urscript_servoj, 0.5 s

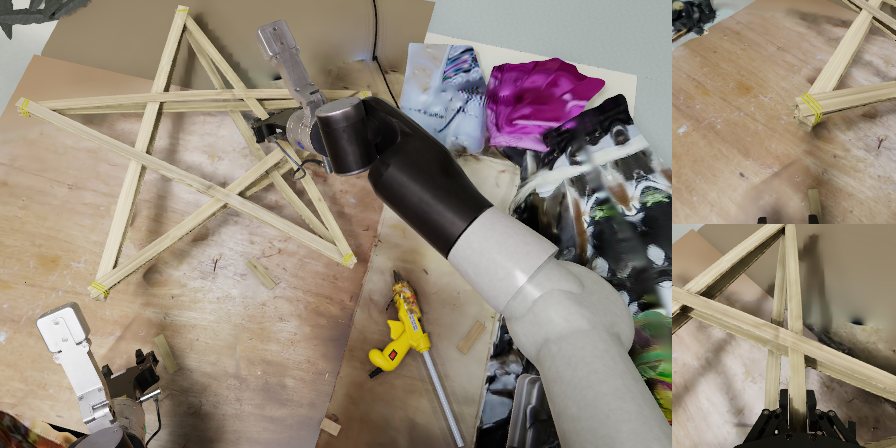R joints 62 12 -59 -45 74 39 -14, 692 -55 105, 63 31 -71, 26 -95 -18, 16. L joints 9 14 11 -128 -67 61 68, 381 224 100, 61 10 -79, 17 -99 1, 40. Camera 169 -12 987, 35 -10 -93, -28 -96 0
servoj([1.0831, 0.2094, -1.0333, -0.7825, 1.2839, 0.6777, -0.2476]) # right
rq_move(195) # right
servoj([0.1647, 0.2455, 0.1977, -2.2313, -1.1646, 1.0724, 1.1880]) # left
rq_move(109) # left

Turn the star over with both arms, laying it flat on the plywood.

servoj([1.0749, 0.1433, -1.1537, -0.7322, 1.1543, 0.6096, -0.2836]) # right
rq_move(255) # right
